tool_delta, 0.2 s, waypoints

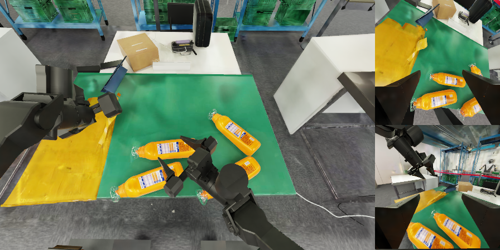R -27 432 212, -76 3 65, 65 0 76, 86. L -257 432 326, 8 78 63, 90 -32 29, 86. Camera 762, 3 82 57, 100 -3 0

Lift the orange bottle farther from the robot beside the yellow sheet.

R500500500500500500500 L485503536503488474501
